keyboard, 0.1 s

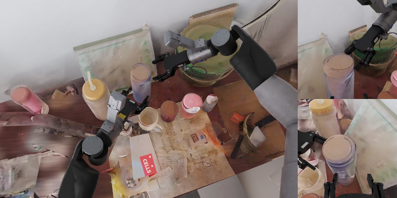R 28 755 423, -80 59 -6, -3 5 100, 63. L -41 777 331, 45 33 83, 87 1 -49, 64. Camera 933, 0 93 38, 100 0 0

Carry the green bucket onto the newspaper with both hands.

R> d12 r12 w17 k2 e5 j1 L> d12 r2 s6 k1 j1
